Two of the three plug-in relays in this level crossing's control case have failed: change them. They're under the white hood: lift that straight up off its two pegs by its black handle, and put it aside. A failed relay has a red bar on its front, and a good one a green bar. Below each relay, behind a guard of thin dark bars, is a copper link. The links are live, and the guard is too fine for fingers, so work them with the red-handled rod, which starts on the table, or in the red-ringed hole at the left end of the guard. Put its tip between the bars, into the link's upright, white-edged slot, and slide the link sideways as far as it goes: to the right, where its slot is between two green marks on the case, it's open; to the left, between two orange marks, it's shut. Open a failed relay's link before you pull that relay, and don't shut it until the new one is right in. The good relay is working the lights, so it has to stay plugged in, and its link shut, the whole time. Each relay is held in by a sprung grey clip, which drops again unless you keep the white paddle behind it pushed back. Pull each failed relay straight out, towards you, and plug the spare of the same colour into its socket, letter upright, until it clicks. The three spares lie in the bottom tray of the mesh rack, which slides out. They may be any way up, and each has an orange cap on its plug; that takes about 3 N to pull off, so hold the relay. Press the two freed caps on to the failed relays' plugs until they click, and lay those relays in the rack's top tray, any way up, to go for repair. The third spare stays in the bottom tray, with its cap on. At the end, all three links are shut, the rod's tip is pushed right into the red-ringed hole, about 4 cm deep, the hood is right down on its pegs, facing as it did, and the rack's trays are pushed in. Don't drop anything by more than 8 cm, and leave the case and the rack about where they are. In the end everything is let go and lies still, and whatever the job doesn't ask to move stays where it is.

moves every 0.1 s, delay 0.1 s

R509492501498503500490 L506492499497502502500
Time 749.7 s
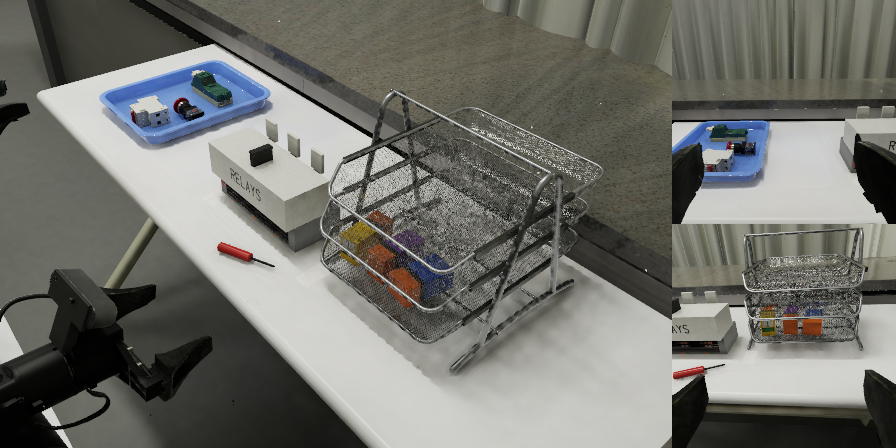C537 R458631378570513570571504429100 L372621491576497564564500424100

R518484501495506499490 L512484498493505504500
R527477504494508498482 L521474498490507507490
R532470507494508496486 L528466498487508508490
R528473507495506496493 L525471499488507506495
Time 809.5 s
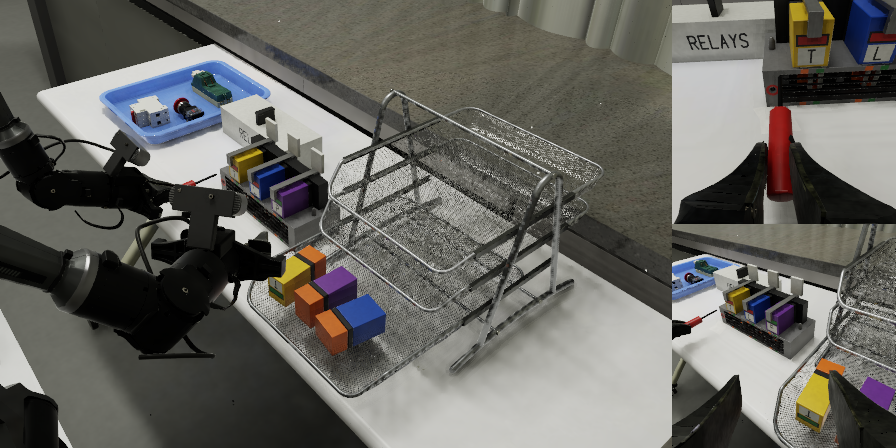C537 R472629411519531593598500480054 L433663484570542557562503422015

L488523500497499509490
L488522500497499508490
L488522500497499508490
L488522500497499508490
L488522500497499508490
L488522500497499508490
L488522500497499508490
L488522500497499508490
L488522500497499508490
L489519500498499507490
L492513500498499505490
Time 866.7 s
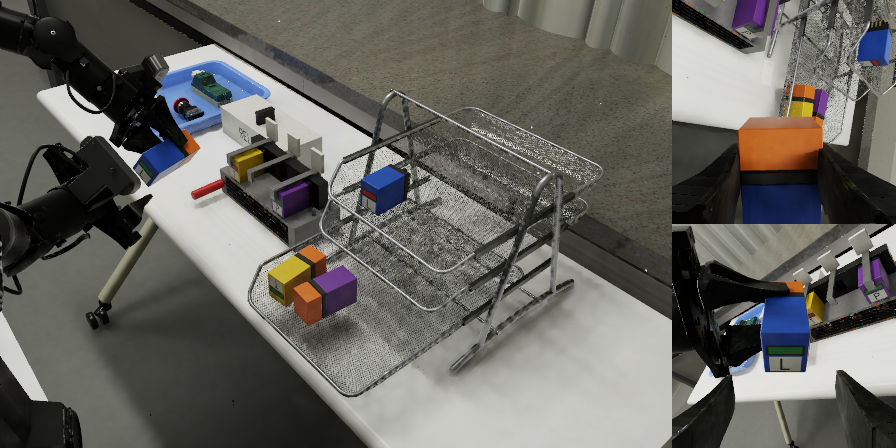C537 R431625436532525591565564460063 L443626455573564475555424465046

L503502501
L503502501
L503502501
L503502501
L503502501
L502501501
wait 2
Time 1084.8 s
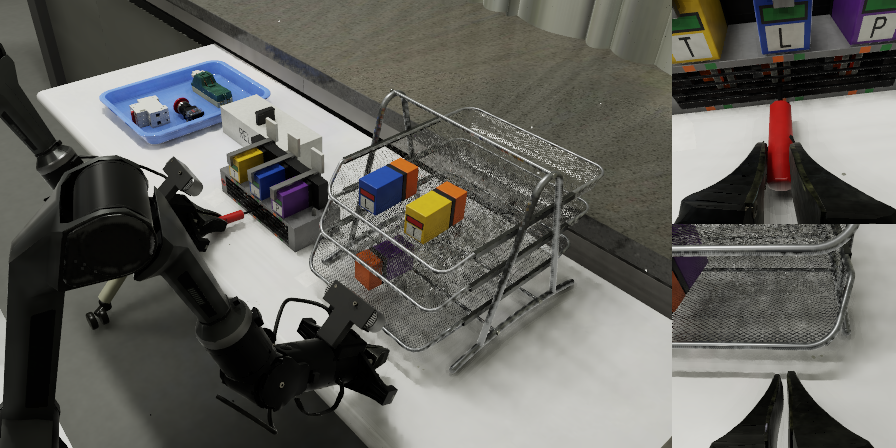C537 R518666396564549559568501427000 L453671473570549552557506418015

R502504501 L478504494499493499490
R502504499 L474504489500494500490
R502503500 L468504487500495500490
R502503499 L463504487500496501490
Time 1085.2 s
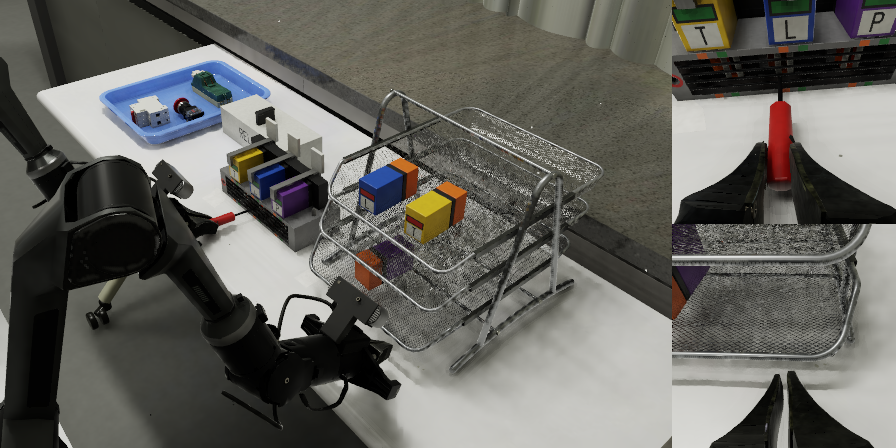C537 R518666397564549560568501427000 L449670470569547555560505420015

R501503500 L469507492499497501490
R501503500 L470519505498497506490
R501503500 L470525514497498508490
R501503499 L471525517497498509490
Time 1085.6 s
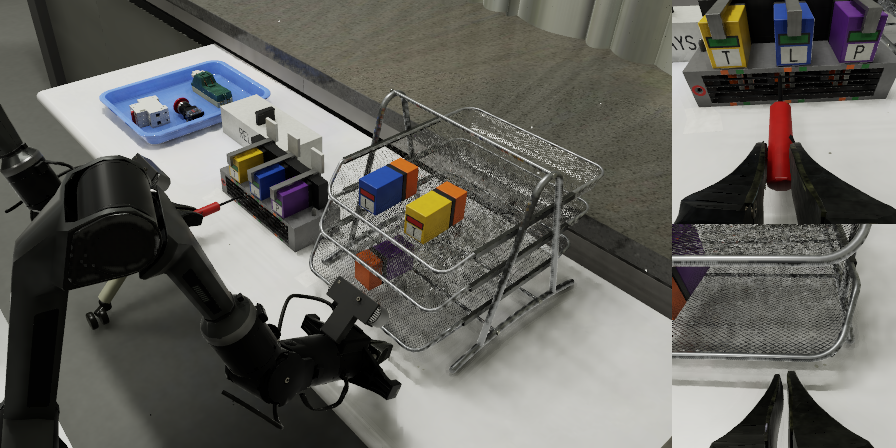C537 R519666397564549560568501427000 L444664468571541557562502421015

R501503499 L474524516498499508490
R501502499 L477525513498499509490
R501502500 L482527510498499509490
R501502499 L486528509498499509490
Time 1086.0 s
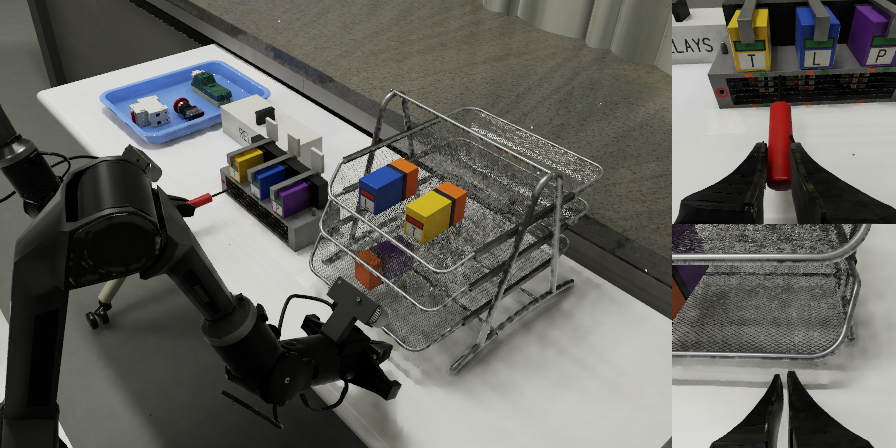C537 R518666397564549559568501427000 L440662472571541557562502422015

R501502499 L489529508497499509490
R501502500 L490529507497499509490
R501502500 L491530507497499510490
R501502499 L491531504497499510490
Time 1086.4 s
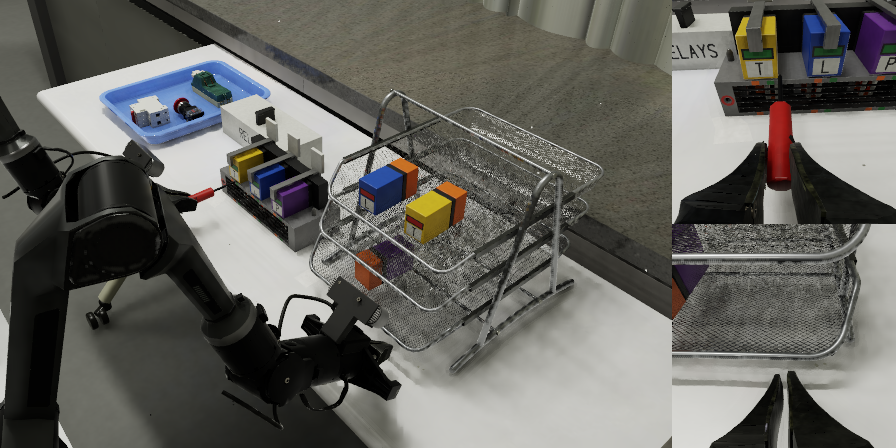C537 R518666397564549559568501427000 L441661475571540558562502422015

R501502499 L489532502497499510490
R501502500 L487533500497500510490
R501502500 L486534500497500511490
R501502500 L486534500497500511490
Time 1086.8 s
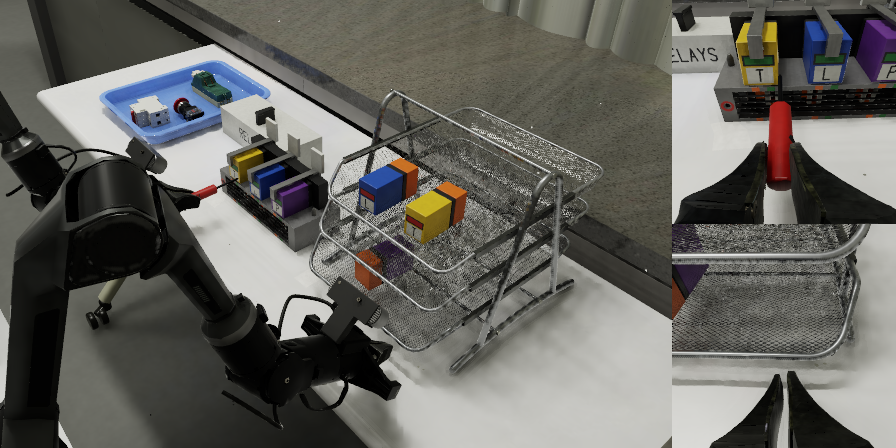C537 R518666397564549559568501427000 L442661476572539558562501422015

R501501499 L485534500497499511490
L485534500497499511490
L486534500497499511490
L486534500497499511490
L485534500497499511490
L485535500496499511490
L485535500496499511490
L485535500496499511490
L485534500497499511490
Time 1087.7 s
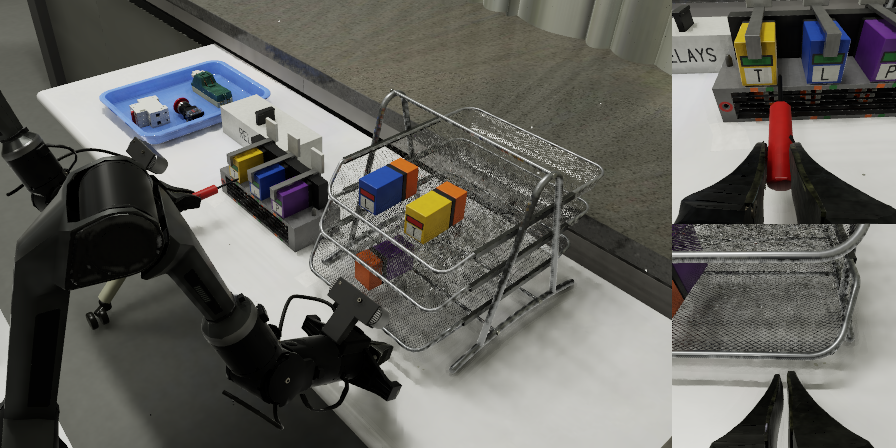C537 R519666397564549559568501426000 L443661476572539558562501422015

L485534500497499510490
L486529501497499509490
L487526501498499508490
L487525501498499508490
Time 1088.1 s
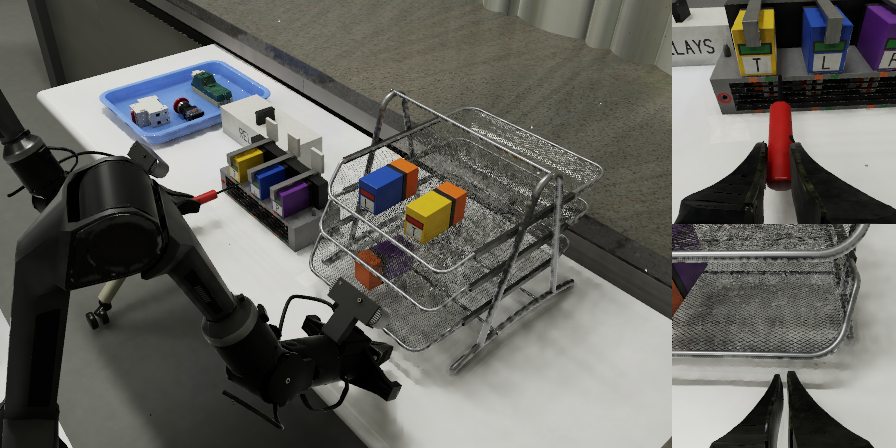C537 R519666397564550559568501426000 L442663475571542557562502421015

L487524501498499508490
L487524501498499508490
L487524501498499508490
L487524501498499507490
L487524501498499507490
L489520501498499506490
L492516501498499505490
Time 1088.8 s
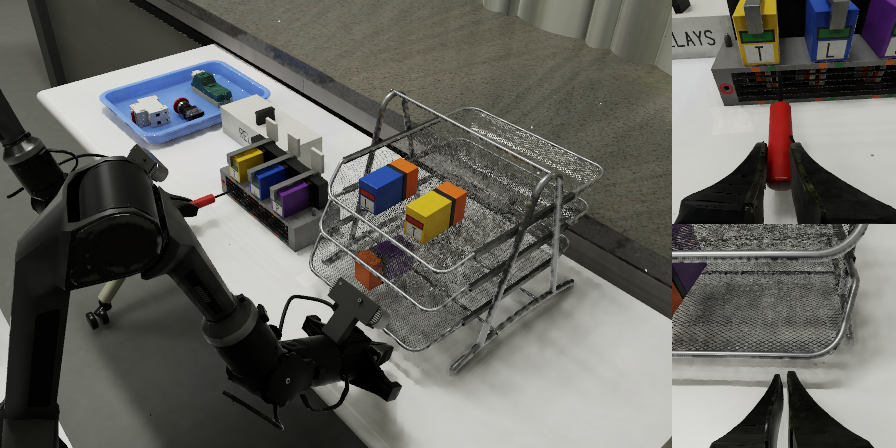C537 R519666397564550559568501426000 L441665475570543557562503421015

L492515500498499505490
L492515501498499505490
L492514501499499505490
L492514501499499504490
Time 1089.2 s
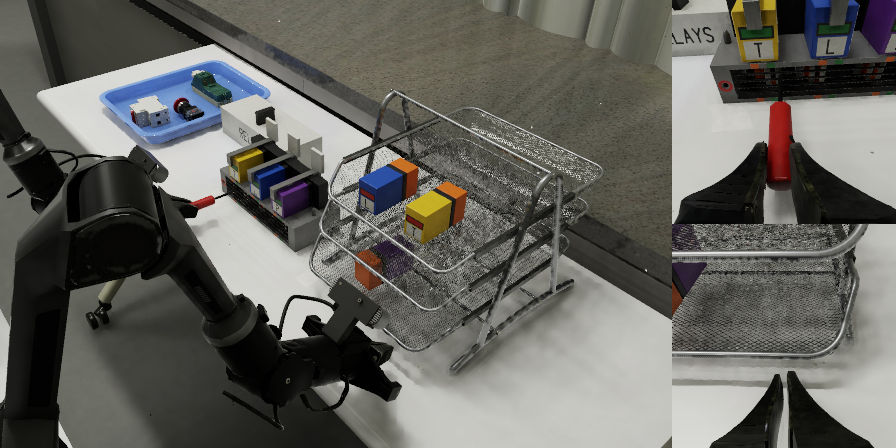C537 R519666397564550559568501426000 L441666475570544556562503421015

L492514501499499504490
L492514501499499504490
L492514501499499504490
L492514502499499504490
L492514501499499504490
L492514501499499504490
L492514501499499504490
L492514501499499504490
L493513501499499504490
L494511501499499504490
L496507501
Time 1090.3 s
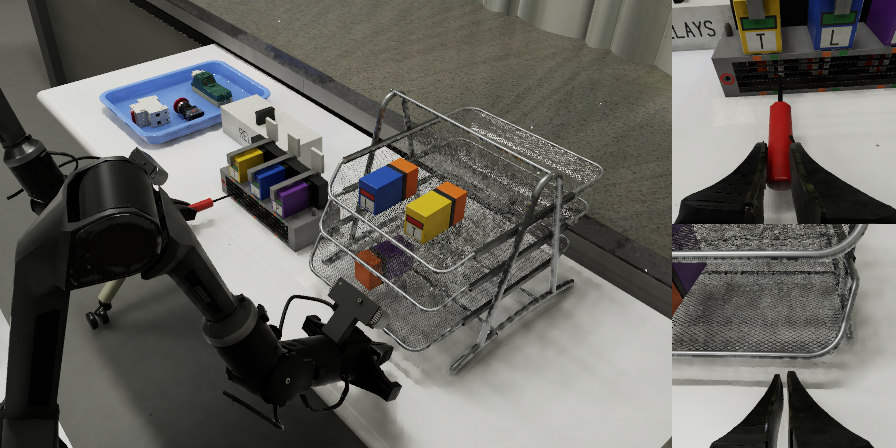C537 R519666397564550559568501426000 L440667476569545557562504422015

L496506501
L497506501
L497505500
L499505502
L502505504
L504505505
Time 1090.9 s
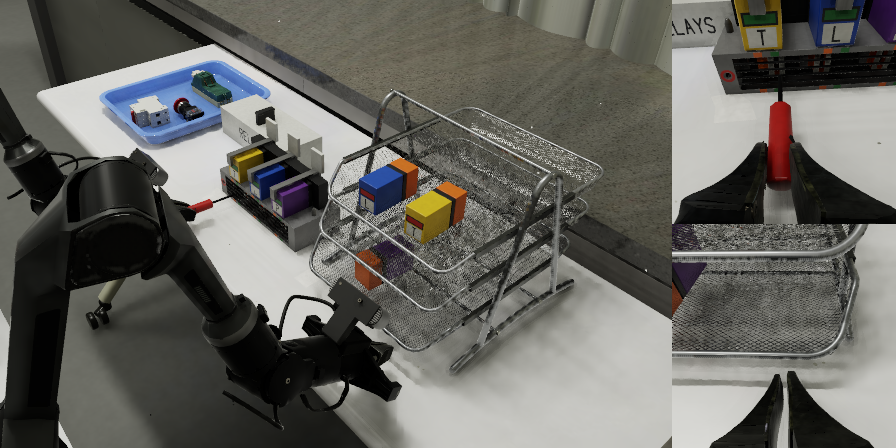C537 R519666397564550559568501426000 L440668476568546557562504422015

L505504505
L507503504499500502490
L508503504
L509503503
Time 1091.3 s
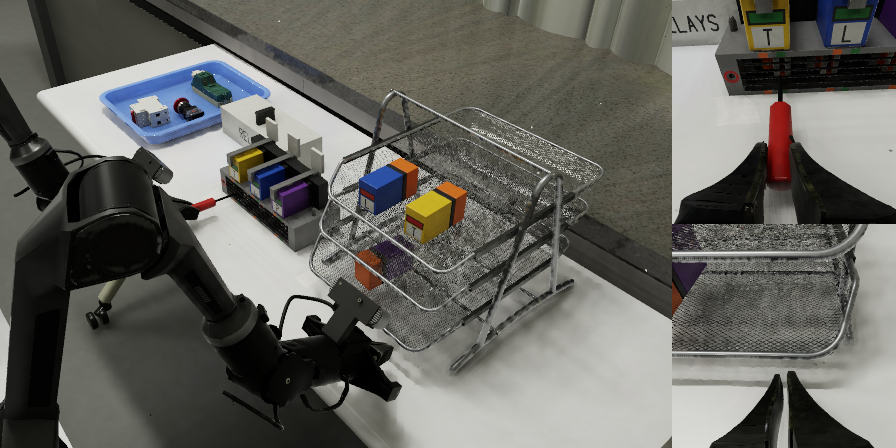C537 R519666397564550559568501426000 L441668478567547557563504423015

L506503502
L504502500
L502502499
L502502498
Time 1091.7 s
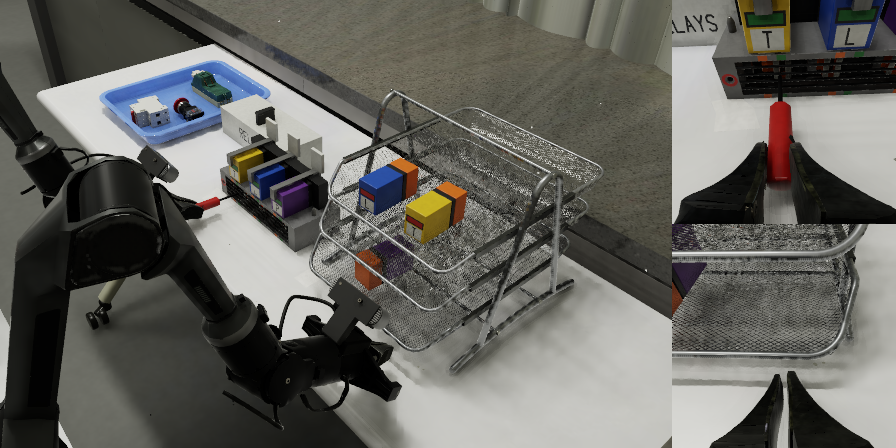C537 R519666397564550559568501426000 L442669479566548557564504423015

L502502498
L502502498
L502502498
L502502498
L502502498
L502501499
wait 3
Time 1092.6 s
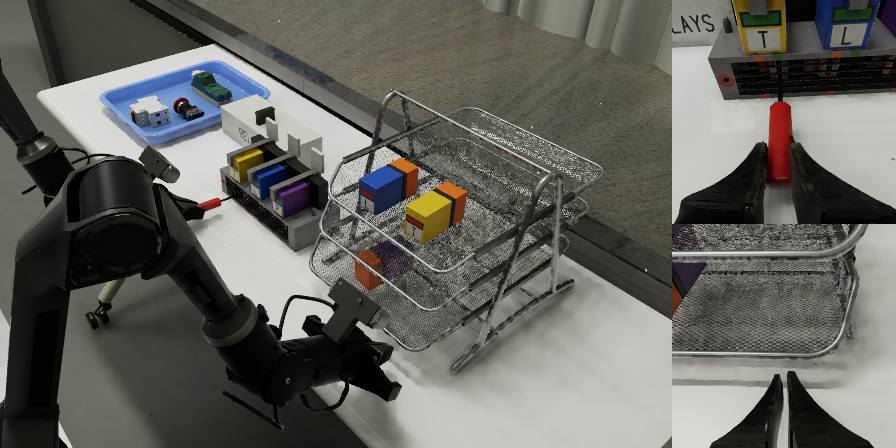C537 R519666397564550559568501426000 L443669479567548557563504422015

hold
L502501501
L504500503
L503500503
L504500504
L505500505
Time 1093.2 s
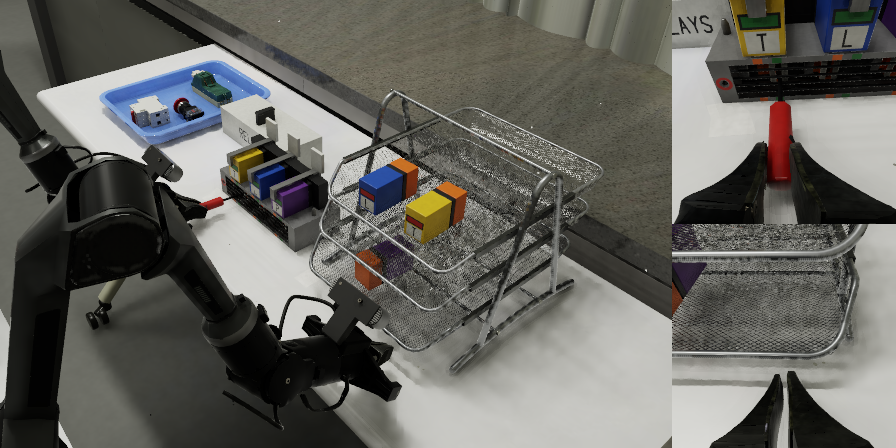C537 R519666397564550559568501426000 L444669479567548557563504422015

L504500504
L504500504
L505499504501500500490
L503499503
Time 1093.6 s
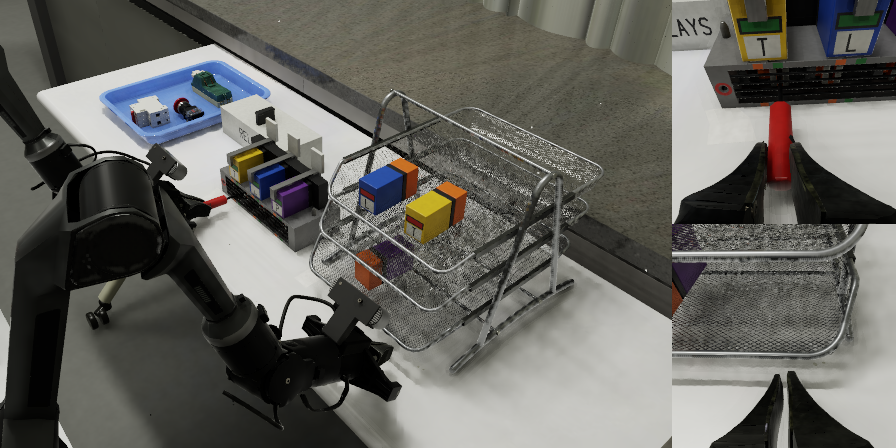C537 R519666397564550559568501426000 L445669481567548557563504422015

L502499501
hold
hold
hold
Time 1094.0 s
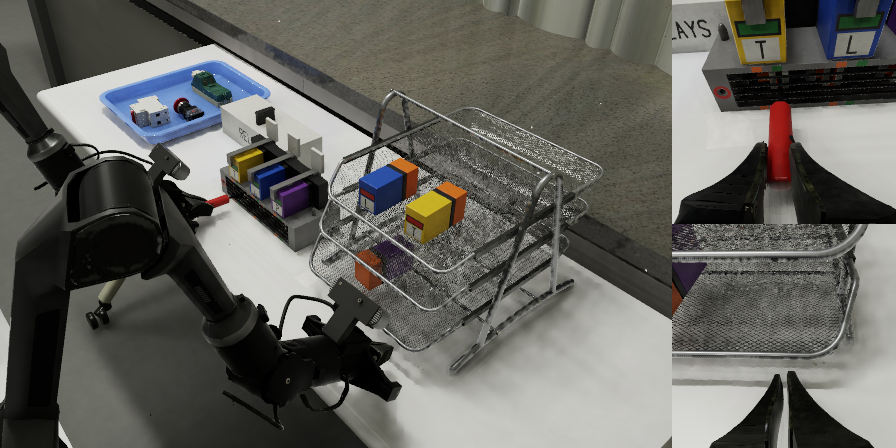C537 R519666397564549559568501426000 L446669481567548557563505422015

hold
R502500503
R505500505
R505500505
R504500506
R504500507
R503500507
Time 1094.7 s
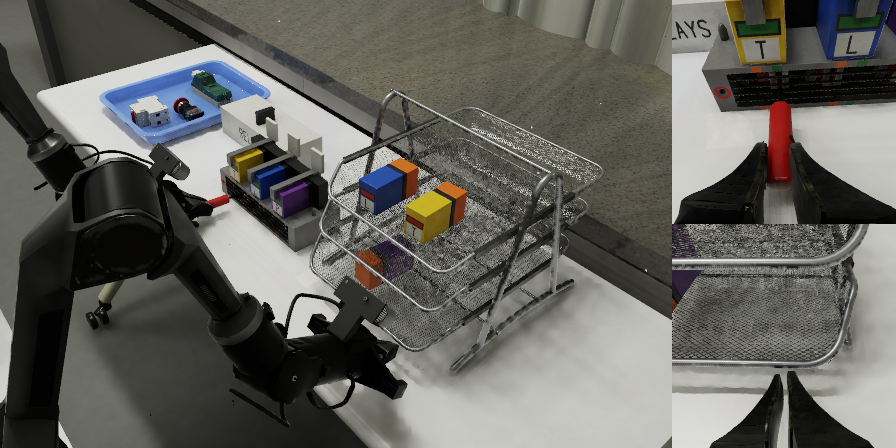C537 R521666398564549559567501426000 L446669481567548557563505422015

R504500508
R504500509
R504500508
R504500507
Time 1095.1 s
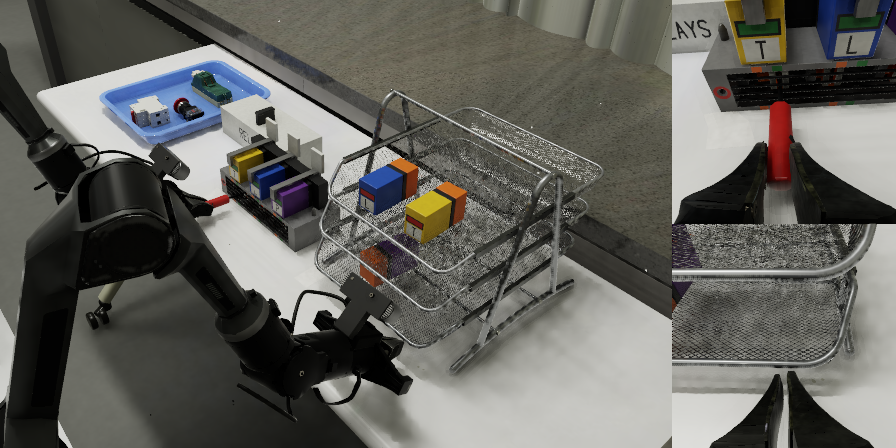C537 R523666399564549559567501426000 L446669481567548557563505422015

R504500508
R503500508
R503500508
R504499508
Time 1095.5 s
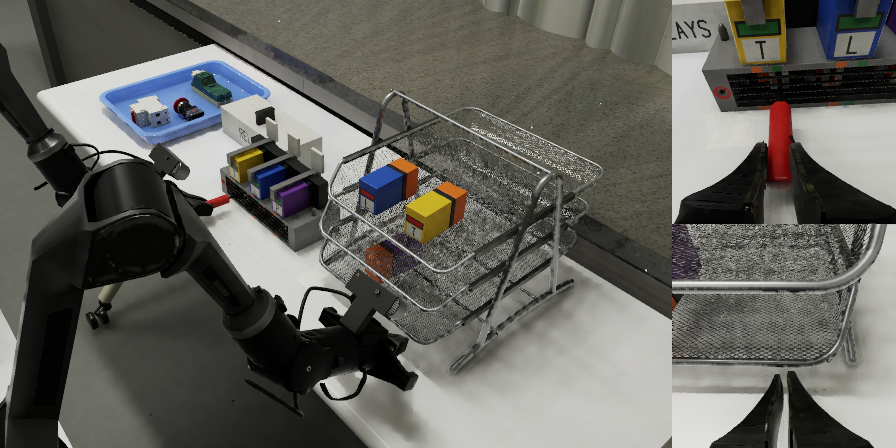C537 R524667401564550559567501426000 L446669481567548557563505422015

R504499508
R500500500
hold
R499500501
R498499501
R498498500
R497498500
R497498500
R489496494 L495501505501500498490
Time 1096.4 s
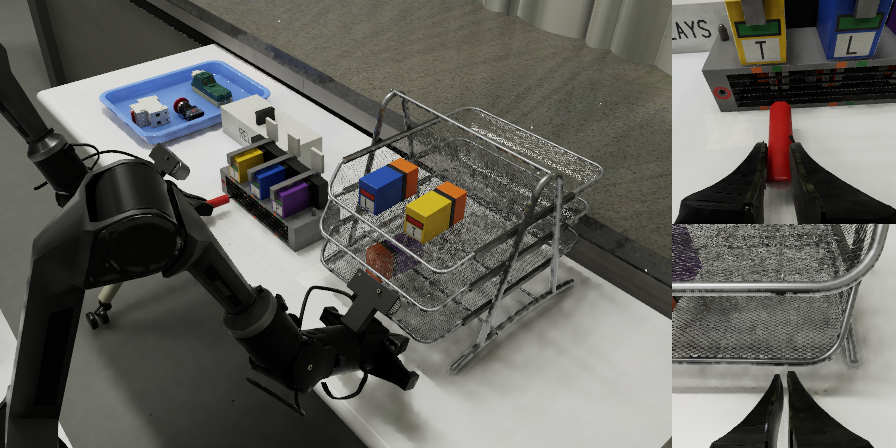C537 R524667401564550559567501426000 L446669481567548557563505422015

R480493488 L491503510502501497490
R472483485500498499514 L488503515502501497490
R469472486501497498506 L487502518
R476474492502497498500 L488502517
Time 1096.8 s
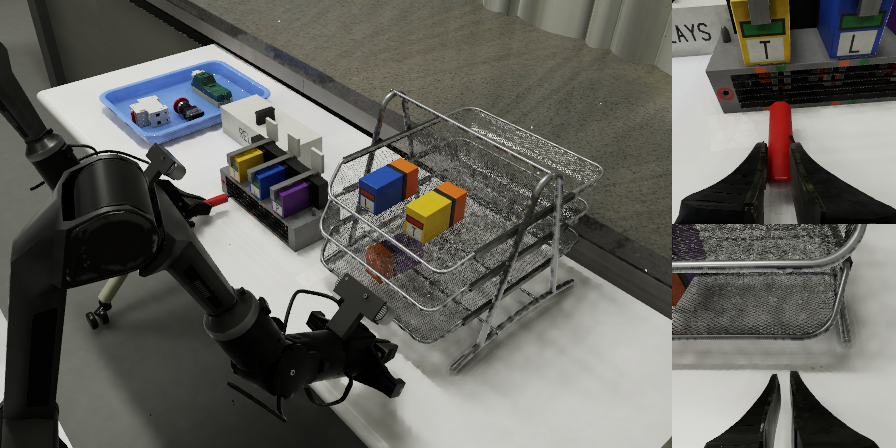C537 R519664397564551558567501426006 L445669483569546555560505420015

R473477500504494498505 L487501517501497499490
R468479507505491499509 L486501518500496499490
R465478510506489499505 L485501519500496500490
R463477513506488499511 L488500515499496500490
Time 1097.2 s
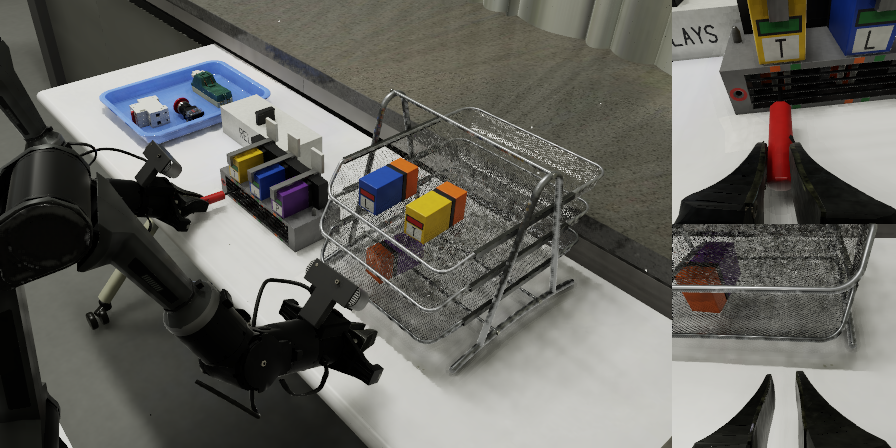C537 R511656396561547564572502430011 L443670485570545555559507419015

R461477514507487499511 L490500512499496499490
R462478514506487499506 L491500511499495499490
R461478514506487499512 L491500511499495499490
R461479514506486500511 L491501511499495499490
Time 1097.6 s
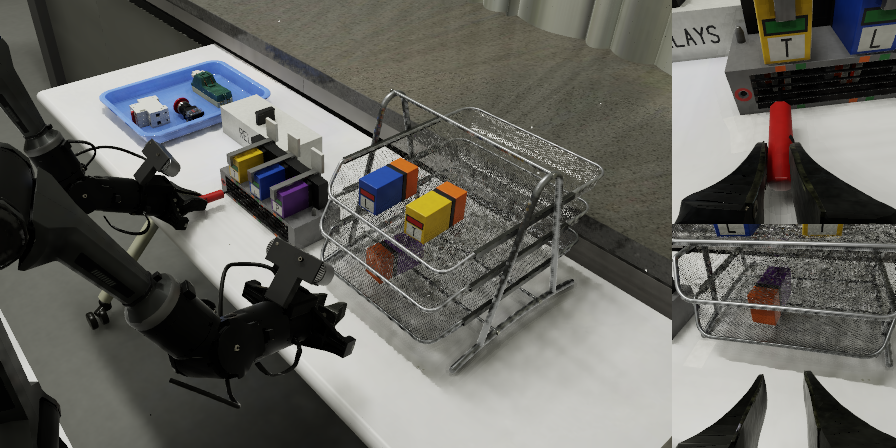C537 R500647401552541575581503441024 L443670486571545554558507419015

R462481514506486500506 L491500511499494499490
R461481514505485500511 L487501505499494499490
R460481514504485500511 L483501499499495499490
R463484512504486500506 L481501496499495499490
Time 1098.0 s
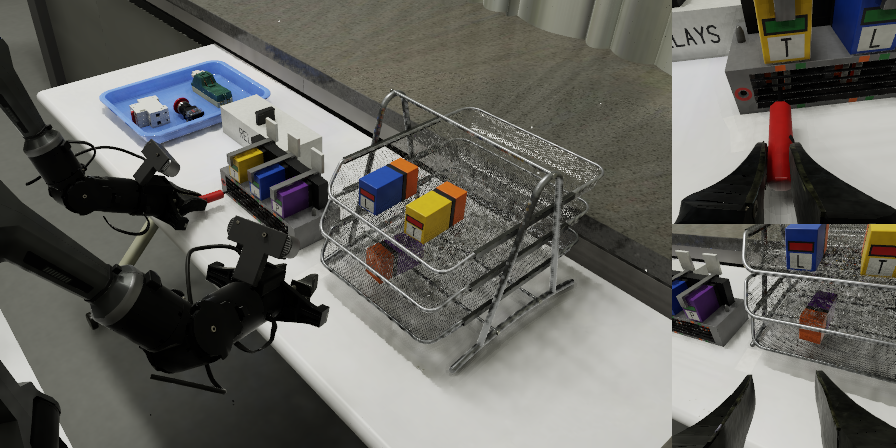C537 R489638405541535584589503455039 L442670486571545554558507419015

R463485513503486500509 L477502491498495499490
R463485513502485500509 L476502486498496499490
R470489511502488501505 L479502485499497500490
R479493508501492502505 L476501491
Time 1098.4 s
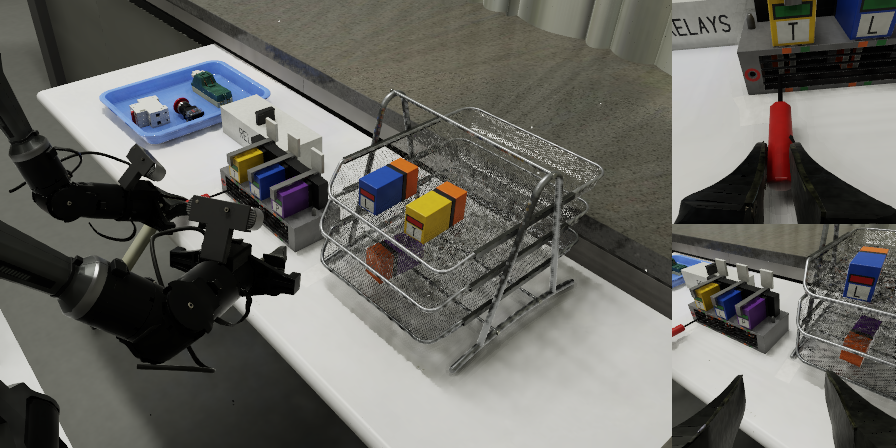C537 R477631408527532591596499472050 L436670482569546556560506421015

R488495506501495502500 L474499498
R493496505501497502500 L473499501
R495497505501498502500 L476499502
R498499504502499503500 L482499502
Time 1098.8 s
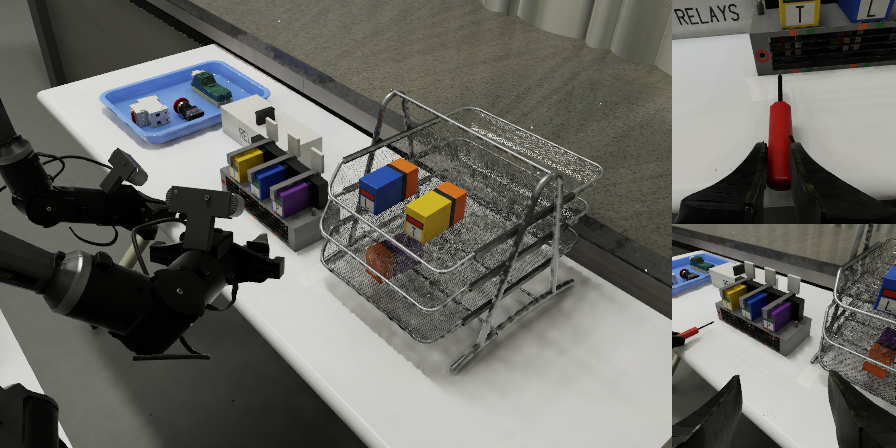C537 R471629410520531593598497480053 L429670480568546557561506421015

R501501504502500503500 L490499505
R502502503502501504500 L496500507
R504502502501502504500 L499500509
R505503502501502504500 L501500510
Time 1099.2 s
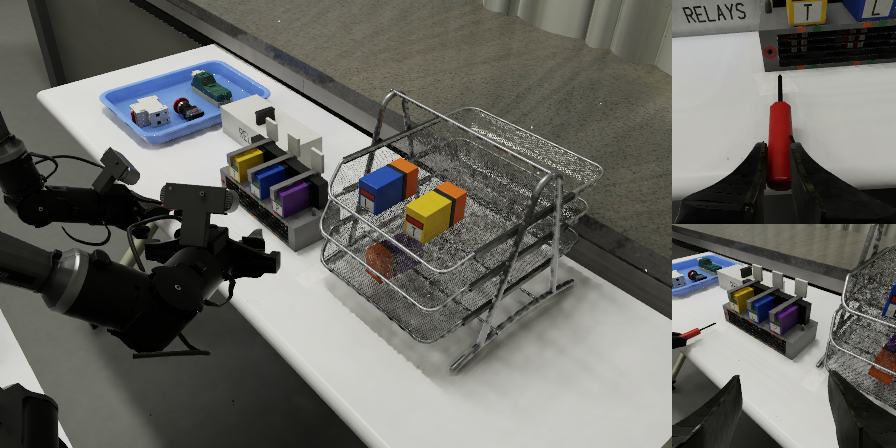C537 R470628410518531593598497482053 L427670480568546557561506421015

R505503502501502504500 L503501510
R504503502501503503500 L503501509
R504503502501503504500 L501503506
R505504502501503504500 L499504504
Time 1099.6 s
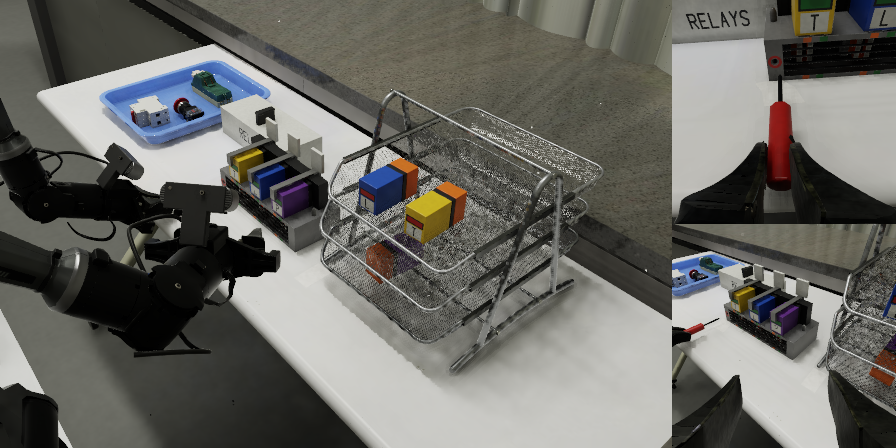C537 R470627411517531594598497483053 L429669483569545557562505422015

R506504502501503504500 L498505503
R506504502501503504500 L497505502
R506505501501503504500 L497505502
R506505501501503504500 L497505502
R505504502501503504500 L497505502
R505504502501503504500 L497505502
R505505502501503504500 L497505502
R506504502501503504500 L497505502
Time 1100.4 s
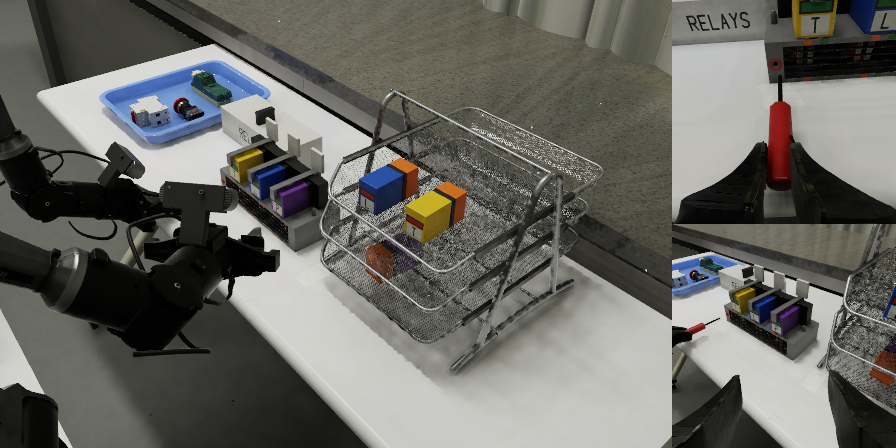C537 R470627411517531594598497483053 L429669483569545557562505422015

R506504502501503504500 L498504502
R506505501501503504500 L498502501
R506504501501503504500 L498501501
R505504502501503504500 L499501501
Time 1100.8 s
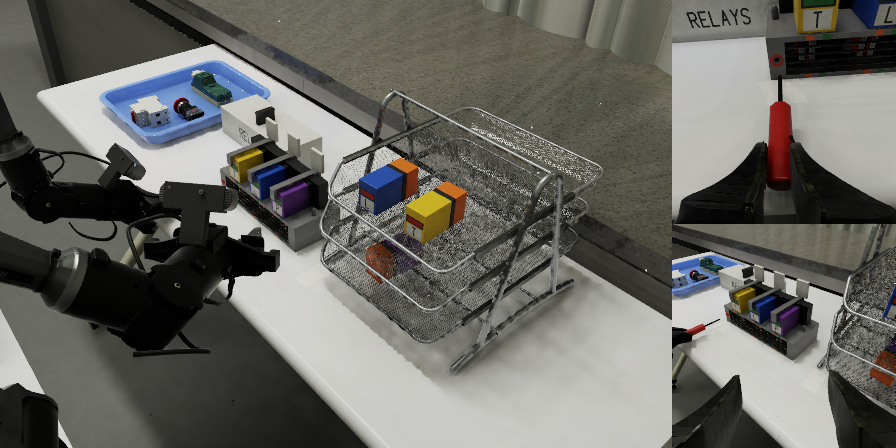C537 R470627411517531594598497483053 L429670483568545558562506422015

R505504502501503504500 L499501501
R505504502501503504500 L498501501
R506505502501503504500 L498501501
R506504502501503504500 L499501501
R506504501501503504500 L499501501
R506504501501503504500 L499501500
R505504502501503504500 L498501500
R505504502501503504500 L499501500
R505504502501503504500 L498501501
R506504502501503504500 L498501501
R506504502501503504500 L498501501
R506504501501503504500 L502501503
R506504501501503504500 L504500504
R506504502501503504500 L506500505
R505504502501503504500 L505500504
R505504502501503504500 L505500504
R506504502501503504500 L506500504
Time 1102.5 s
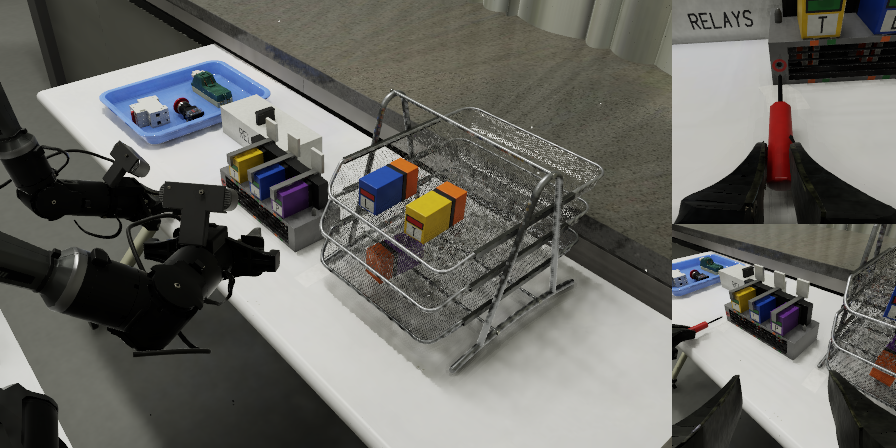C537 R470627411517531594598497483053 L430669485568545558563505422015

R506504502501503504500 L506500504
R506504502501503504500 L504500502
R506504502501503504500 L502500501
R506504502501503504500
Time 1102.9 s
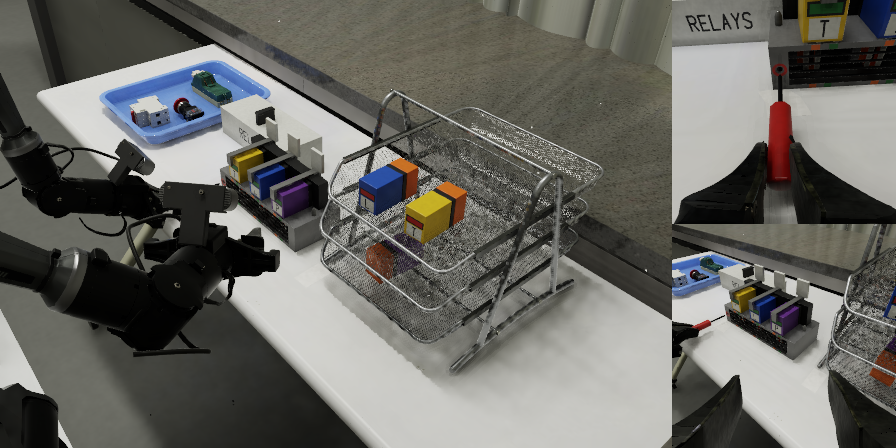C537 R470627411517531594599497483053 L432669486568545558563505422015

R506504501501503503500
R505503500501503502500
R504503500
R502504499
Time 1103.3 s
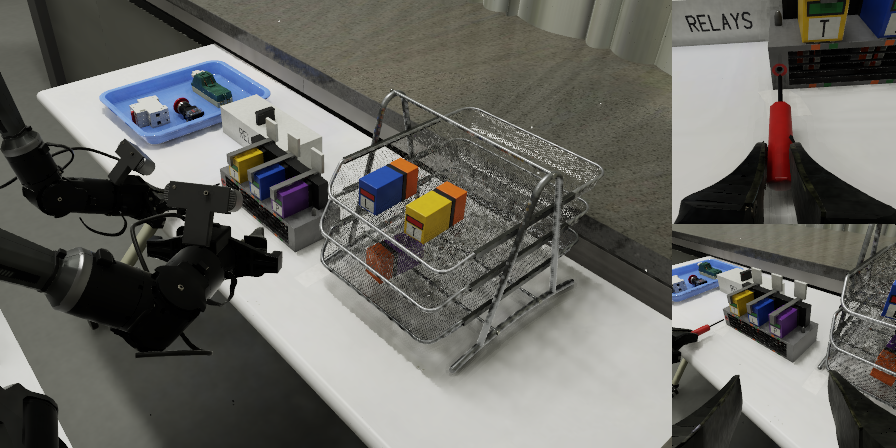C537 R471627411518530594598500481053 L432669486568545558563505422015

R502505499
R501505499
R501505499
R501505499
R501505499
R501505499
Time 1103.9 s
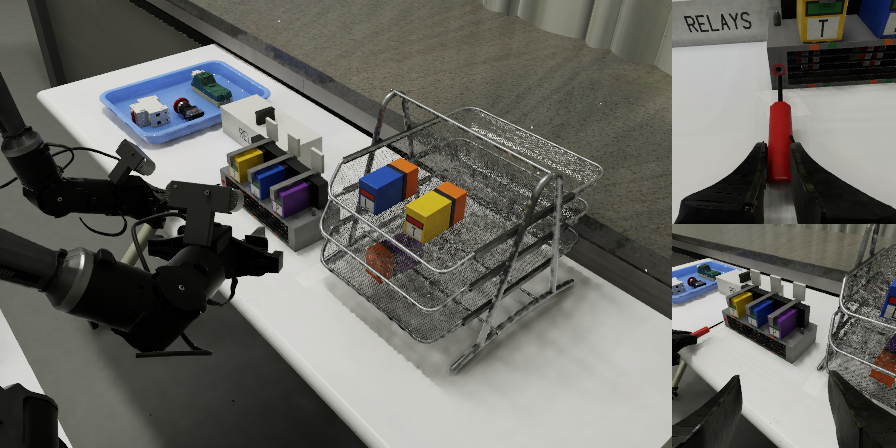C537 R471627411518529594598500481053 L432669486568545558563505422015

R501504499
R500503499
R499502499
R499502499
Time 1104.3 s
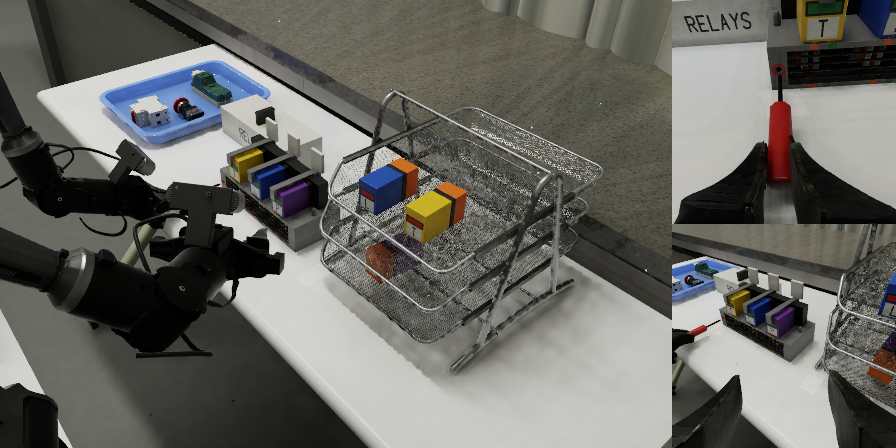C537 R471628411519530594598500480053 L432669486568545558563505422015

R499502499
R499502499
hold
L502500501
L505500504
L506500504
L506499505
L506499505
L506499504
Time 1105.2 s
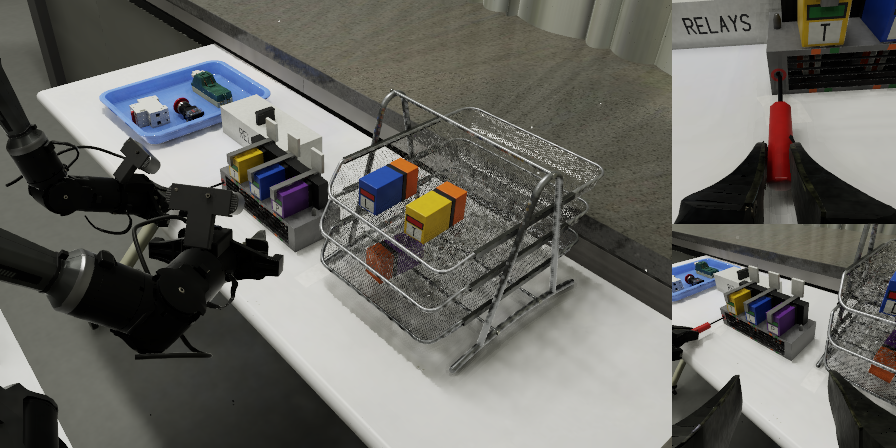C537 R471628411519530593598500480053 L434669488568545558563505422015

L506499504
L506499504
L506499504
L507499505
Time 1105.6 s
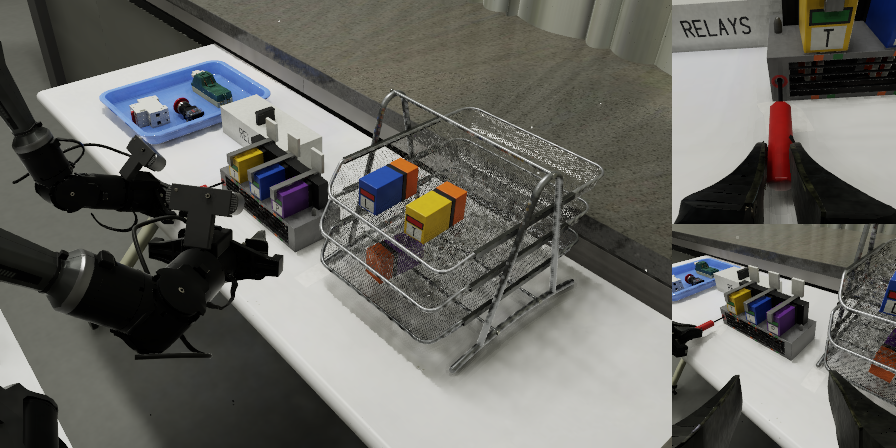C537 R471628411519530593598500480053 L436669489568546558563505422015

L507499505
L507498504
L506498504
L507498504
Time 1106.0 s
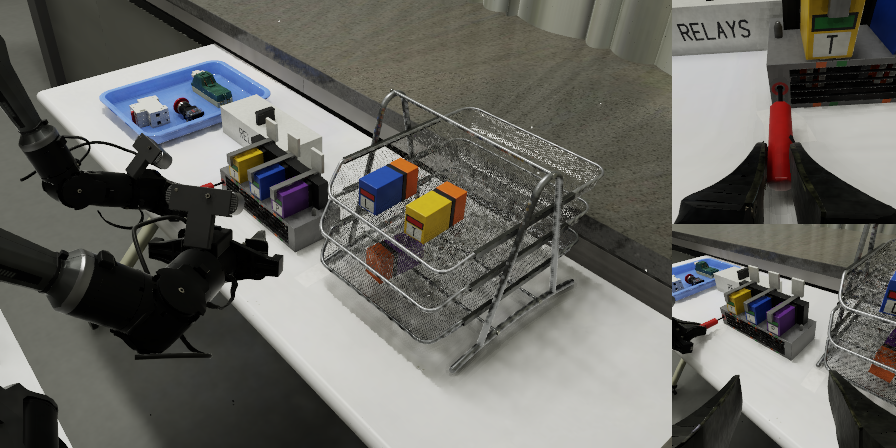C537 R471628411519530593598500480053 L438669491568546558563505422015

L507498504
L507498504
L507498504
L506498504
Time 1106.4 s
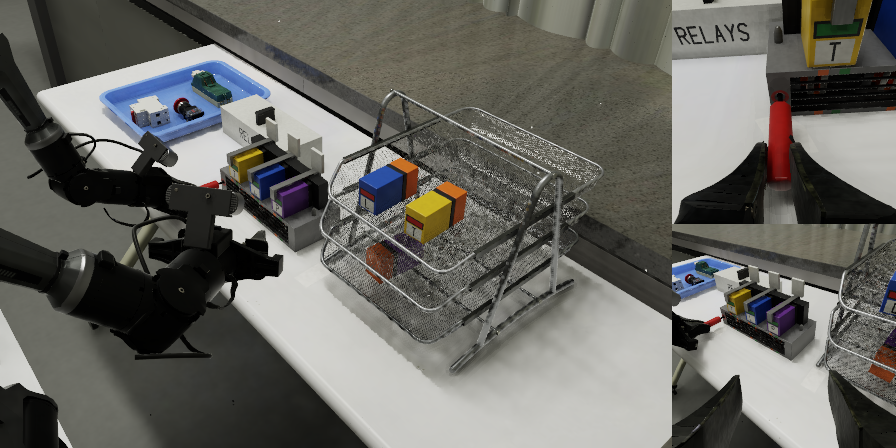C537 R471628411519530593598500480053 L440669493568546558563505422015

L506498504
L507498504
L506498503
L504498502
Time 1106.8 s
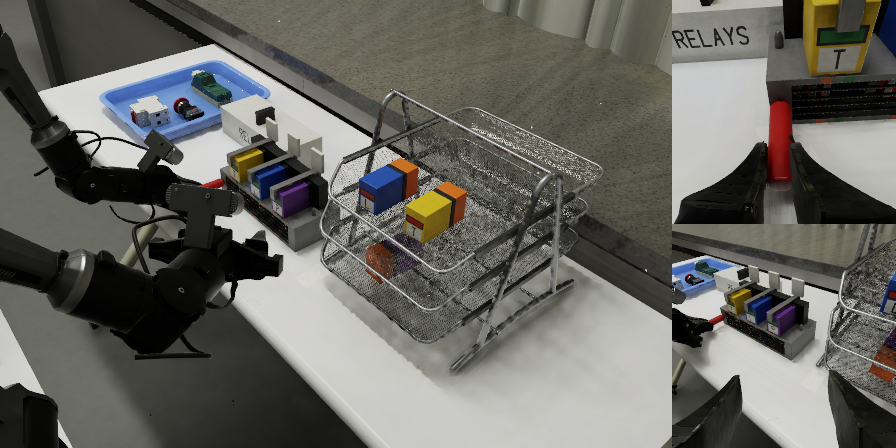C537 R471628411519530593598500480053 L442669494568546558563505422015

L503498501
L500500500
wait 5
L500500500500500500527
L500500500500500500527
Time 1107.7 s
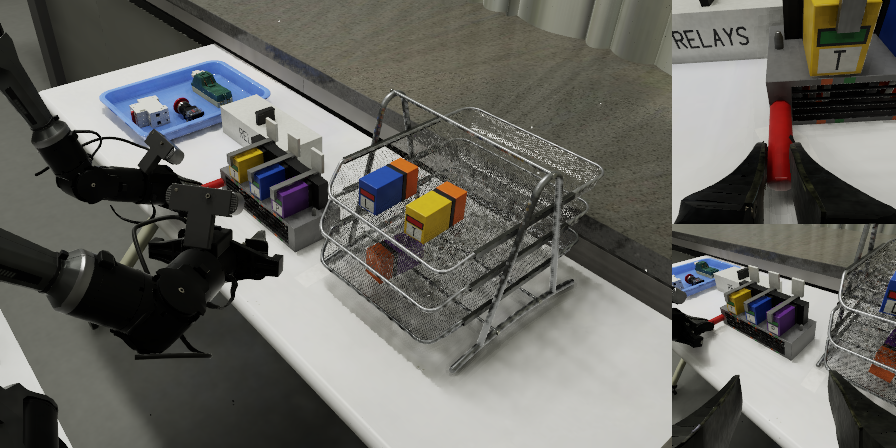C537 R471628411519530593598500480053 L442669494567546558563506422018

L500500500500500500520
L501498500
L501497500
L501497500
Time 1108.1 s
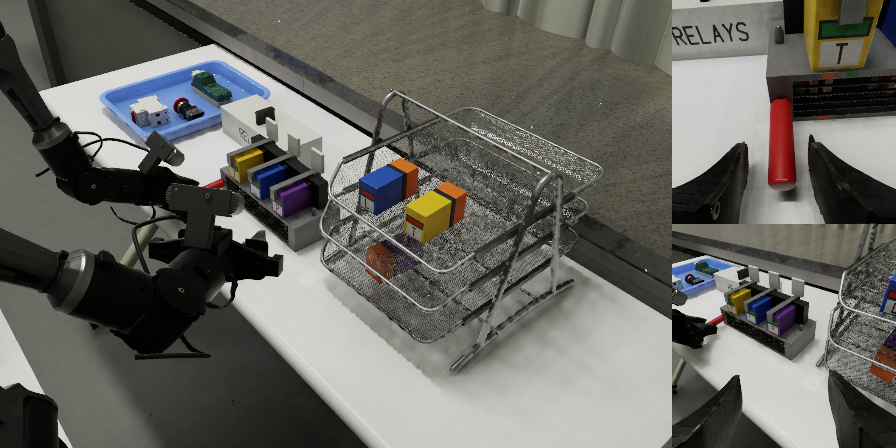C537 R471628411519530593598500480053 L441670495567546558563506422041

L501497500
L501497500
L501496500
L494491494
L486487488
L479469487
L476453487
L479443496497500497500
L482442502494502496500
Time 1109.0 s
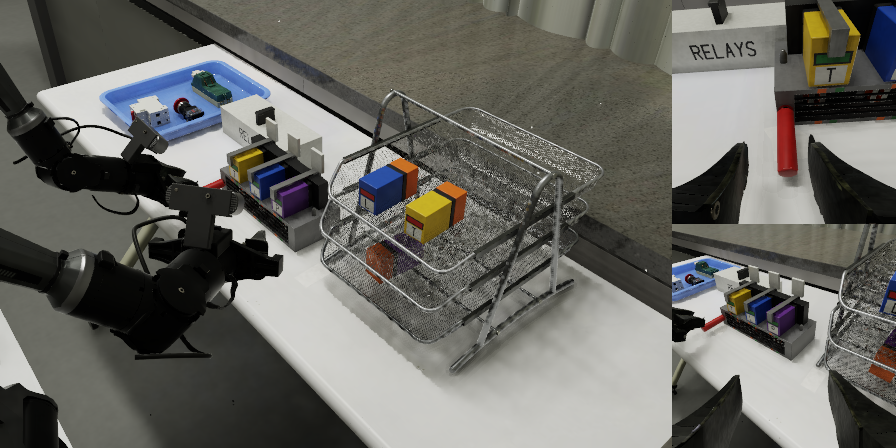C537 R471628411519530593598500480053 L436660491568545558563505422041

L494457512490505494500
L504472521486506493500
L513485525485507495500
L518486524486508496500
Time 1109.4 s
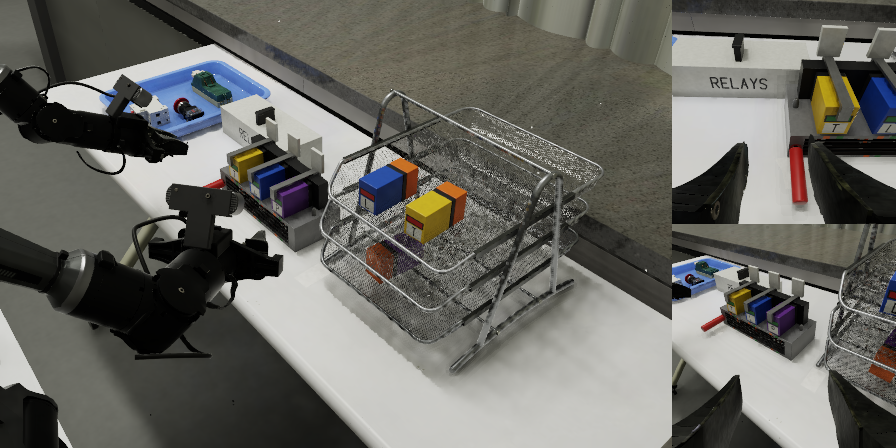C537 R471628411519530593598500480053 L435646497573546551561491421041

L520485525488508499505
L519486526490507501505
L518489528494504505500
L517491529496502508500
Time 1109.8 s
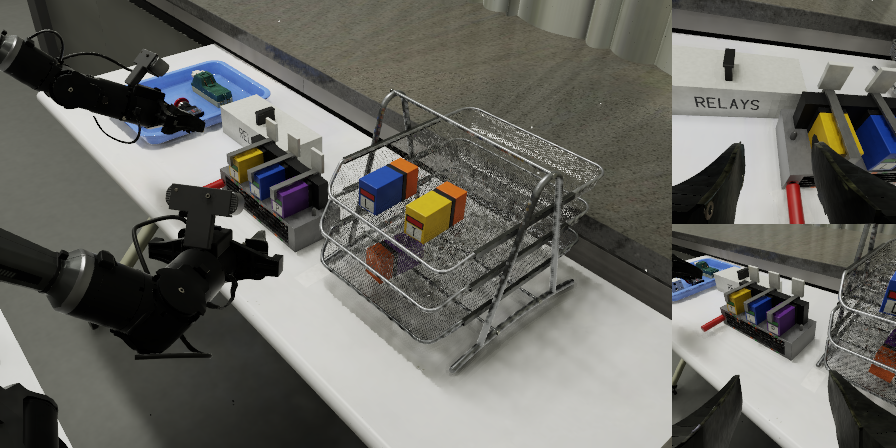C537 R471628411519530593598500480053 L441641507577550539554480418045

L517490531500499511500
L518488532502497511500
L519491534505495512500
L519493536506493512500
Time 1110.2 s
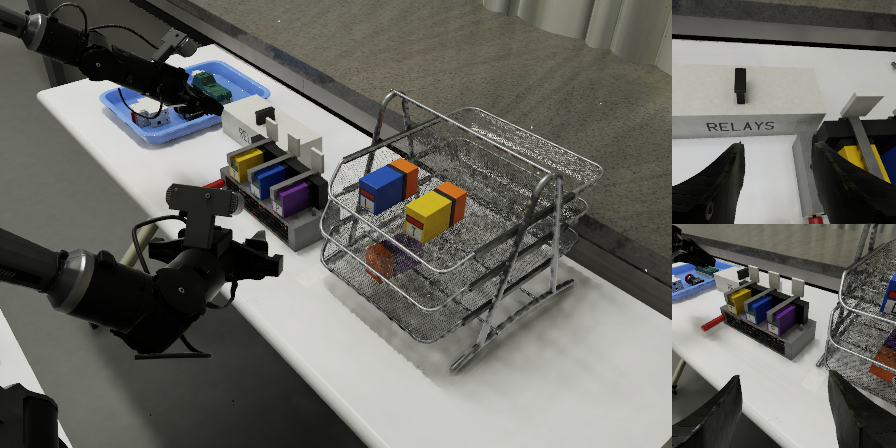C537 R471628411519530593598500480053 L448638517571559539555487418045

L514495529505493509500
L512499524502495507500
L512500520500495505500
L511500518499496505500
